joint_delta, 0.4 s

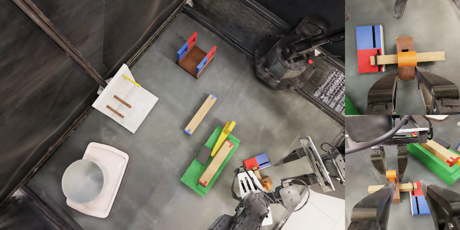R joints 60 16 35 -75 70 140, -178 -129 99, 46 79 -41, 87 -50 0, 37. L joints -15 29 3 -9 30 21, -169 -58 30, -22 -41 -88, -85 52 -3, 24. Camera 97 35 766, 12 -14 -98, -77 -64 0

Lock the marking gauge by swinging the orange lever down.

R470503501484473495499 L525510479481525536476
